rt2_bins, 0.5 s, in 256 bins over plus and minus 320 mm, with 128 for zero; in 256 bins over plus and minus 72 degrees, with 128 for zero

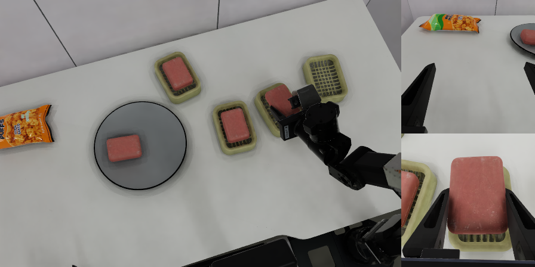R 354 -227 82, 85 14 -52, 16 -99 -1, 55. L 125 347 116, 100 2 -3, 2 -100 3, 96. Camera 75 59 905, 31 -9 -95, -28 -96 0

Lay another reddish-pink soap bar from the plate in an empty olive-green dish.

0 130 126 116 128 128 128 145 128 128 128 128 128 128 0
